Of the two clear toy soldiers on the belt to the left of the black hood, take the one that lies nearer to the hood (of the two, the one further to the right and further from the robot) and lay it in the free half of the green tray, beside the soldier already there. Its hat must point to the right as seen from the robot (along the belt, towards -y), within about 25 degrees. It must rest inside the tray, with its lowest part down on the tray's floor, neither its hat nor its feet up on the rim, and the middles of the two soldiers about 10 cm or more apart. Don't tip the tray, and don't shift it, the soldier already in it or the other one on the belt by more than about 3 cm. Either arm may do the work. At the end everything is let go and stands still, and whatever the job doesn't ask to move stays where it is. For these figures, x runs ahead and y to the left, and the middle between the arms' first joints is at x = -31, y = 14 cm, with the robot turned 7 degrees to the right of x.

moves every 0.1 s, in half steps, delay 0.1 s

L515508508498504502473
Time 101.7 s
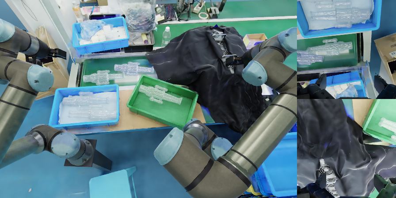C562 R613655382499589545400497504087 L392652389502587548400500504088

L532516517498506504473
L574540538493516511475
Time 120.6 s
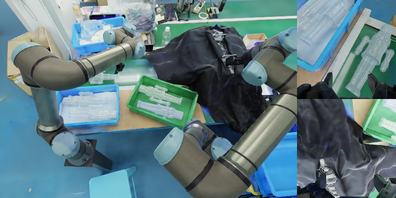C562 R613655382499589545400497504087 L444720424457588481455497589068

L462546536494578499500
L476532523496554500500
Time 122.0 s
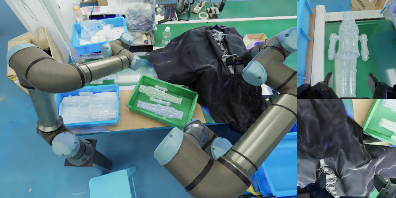C562 R613655382499589545400497504087 L437728431453588501502500600068

L486526497
L472554497500504500500
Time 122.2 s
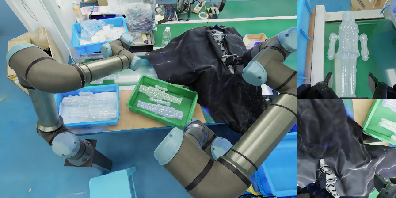C562 R613655382499589545400497504087 L437729431453588501502500600068

L460574498
L454588499
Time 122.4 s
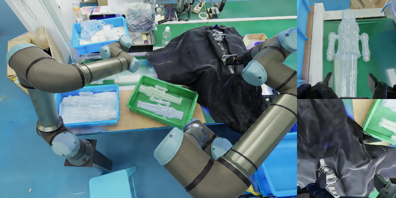C562 R613655382499589545400497504087 L434733431453588502503500600068

L454586501
L462572500
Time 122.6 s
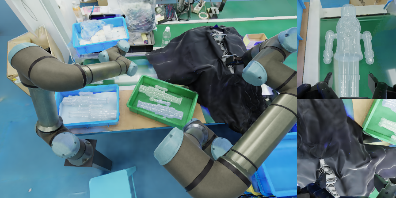C562 R613655382499589545400497504087 L430741431453588502504499600068

L468560499
L478540498
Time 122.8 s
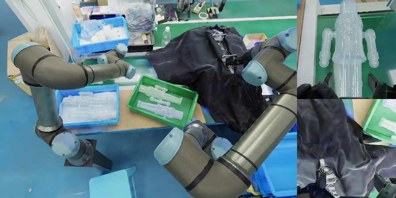C562 R613655382499589545400497504087 L427747431453588502504500600068

L484530498
L492514499
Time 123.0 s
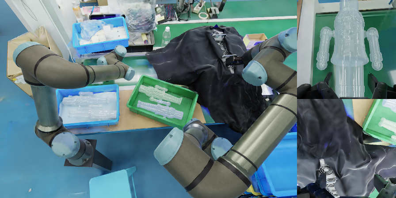C562 R613655382499589545400497504087 L425750431453588502504500600068

L494510499
L496504498
